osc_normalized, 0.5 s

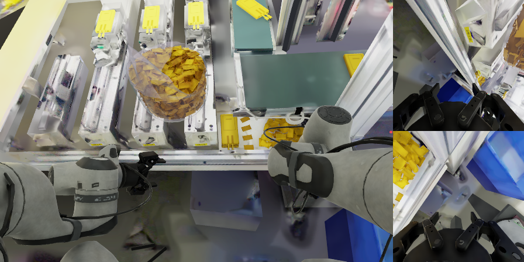R 302 -226 724, -10 3 -99, -80 -59 6, 88. L 364 213 728, 34 -60 -73, 64 -42 64, 88. Camera 10 18 1558, 53 7 -85, -1 -100 -9

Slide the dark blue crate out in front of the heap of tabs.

[-0.072, 0.093, -0.646, 0.122, 0.072, -0.436, -1.00, -0.067, -0.131, -0.573, -0.226, 0.372, 0.430, -1.00]
